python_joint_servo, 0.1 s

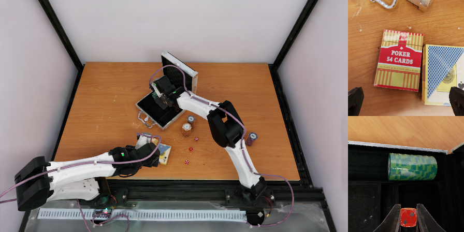R joints 42 133 106 -24 12 -11, 470 65 74, 60 25 -76, 65 -71 28, 14. L joints -63 63 31 -33 -28 -47, 175 130 73, 59 -13 -80, -19 -98 2, 88. Camera -178 1 952, 52 1 -85, 0 -100 -1
right.servo_j([0.736, 2.317, 1.852, -0.416, 0.215, -0.195])
right.gripper.move(0.014)
left.servo_j([-1.098, 1.094, 0.533, -0.568, -0.486, -0.812])
left.gripper.move(0.088)

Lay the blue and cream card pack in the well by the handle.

right.servo_j([0.747, 2.367, 1.896, -0.391, 0.184, -0.231])
right.gripper.move(0.000)
left.servo_j([-1.243, 1.200, 0.577, -0.575, -0.575, -0.937])
left.gripper.move(0.089)
